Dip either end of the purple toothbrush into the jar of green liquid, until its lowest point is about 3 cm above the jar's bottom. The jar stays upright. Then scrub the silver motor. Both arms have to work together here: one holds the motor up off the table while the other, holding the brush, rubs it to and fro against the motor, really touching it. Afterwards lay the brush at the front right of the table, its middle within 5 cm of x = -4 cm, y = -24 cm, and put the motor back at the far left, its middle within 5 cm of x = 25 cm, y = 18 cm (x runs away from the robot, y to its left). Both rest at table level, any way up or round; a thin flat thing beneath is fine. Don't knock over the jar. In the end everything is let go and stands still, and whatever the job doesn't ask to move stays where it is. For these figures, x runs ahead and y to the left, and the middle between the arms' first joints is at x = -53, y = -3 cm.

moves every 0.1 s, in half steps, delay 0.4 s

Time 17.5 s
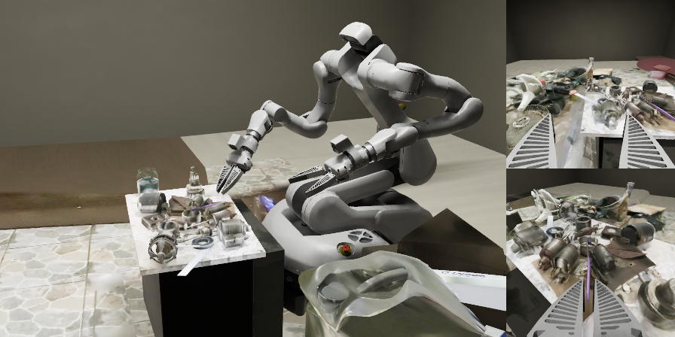C521 R465693707453560436419500559016e568660806 L533660641412534467466504594119e687610698

R485512488
R491502495501502503484
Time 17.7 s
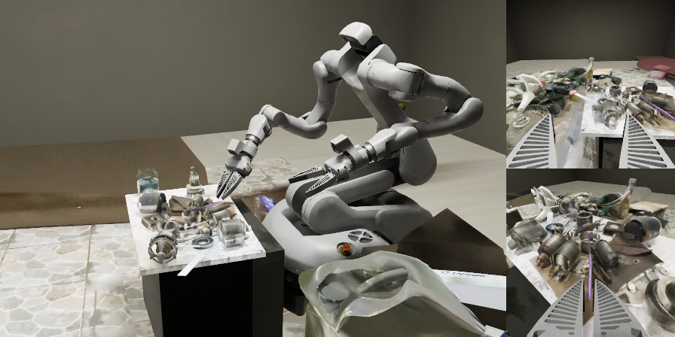C521 R464697704454561436419501559016e568660806 L533660641412534467466504594119e687610698

R495498496499502502484
R498498499499500502495
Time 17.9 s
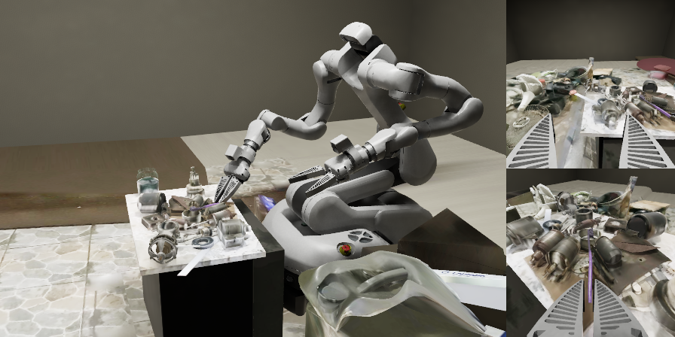C521 R463701702454561436419501559016e567660804 L533660641412534467466504594119e687610698

R497498501499500502495
R497498501500500500495
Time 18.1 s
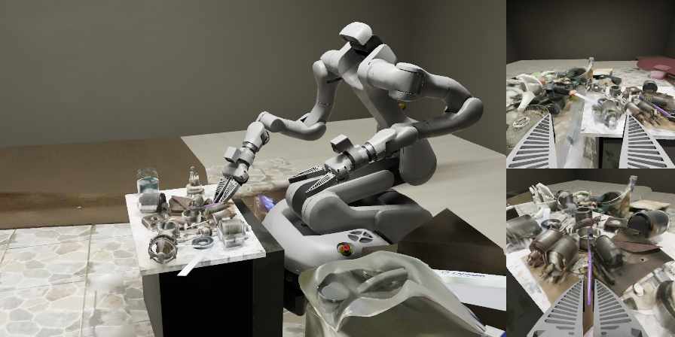C521 R462703701453561436419500559010e567660803 L533660641412534467466504594119e687610698

R496472500 L473502486493508495500
R492444499 L447506471488514491500
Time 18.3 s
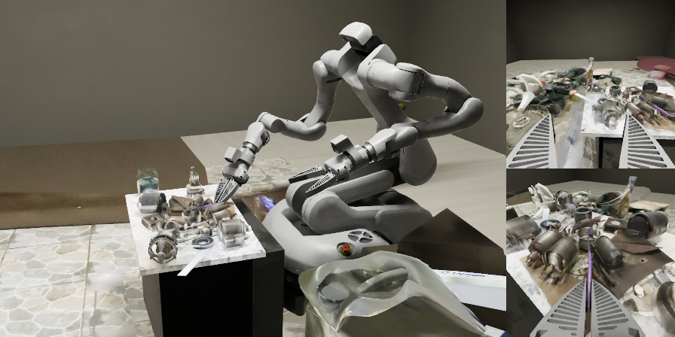C521 R461702701453560436420500559005e567660803 L533660641412534467466504594119e687610698

R493448497 L450496481491512496500
R488454498504496506495 L448494480491512496500
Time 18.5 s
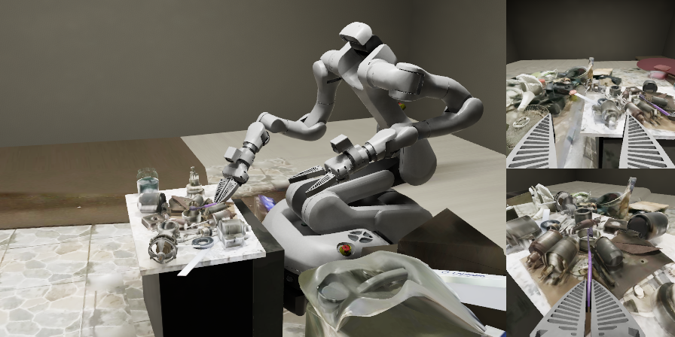C521 R461702701453560436419500559005e567660803 L533660641412534467466504594119e686611698

R485448501510492508495 L442502474486516491500
R487456499508492507495 L452498480489512494500
